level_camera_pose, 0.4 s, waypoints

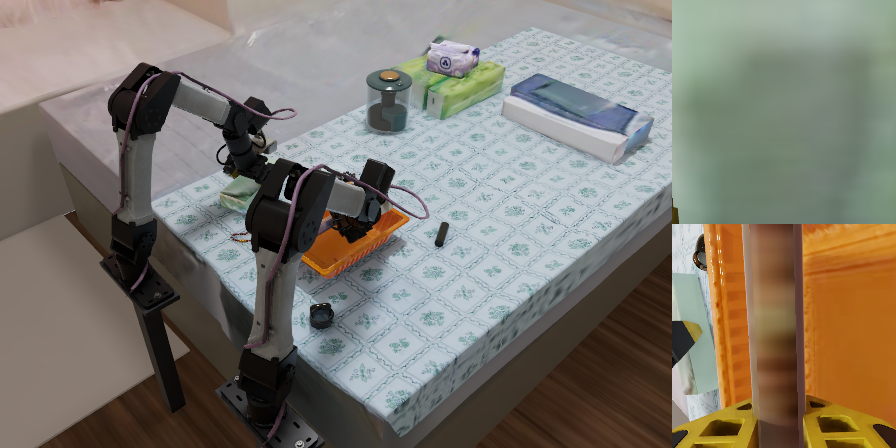R 7 852 1053, -26 65 72, 46 74 -50, 13. L -211 917 1279, 14 95 27, 88 0 -47, 73. Camera 943, 0 64 77, 100 0 0
R502713513474565572546574450013 L447729570514595527588500453073

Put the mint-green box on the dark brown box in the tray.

R502718514474564573547574452000 L447729570514595527588500453031
